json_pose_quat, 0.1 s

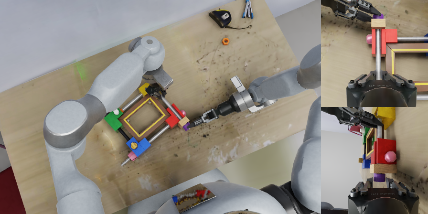R 276 -139 46, 0 96 -30, 9 -29 -95, 33. L 418 -91 46, -25 -7 -97, -27 96 0, 13. Camera 145 41 1239, 20 -9 -98, -42 -91 0
{"right": {"position": [0.276, -0.139, 0.046], "rotation": [0.593, -0.804, -0.035, -0.026], "gripper": 0.033}, "left": {"position": [0.418, -0.091, 0.046], "rotation": [0.131, 0.137, -0.982, 0.018], "gripper": 0.013}}

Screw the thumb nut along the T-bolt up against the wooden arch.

{"right": {"position": [0.276, -0.138, 0.044], "rotation": [0.593, -0.804, -0.034, -0.025], "gripper": 0.043}, "left": {"gripper": 0.000}}
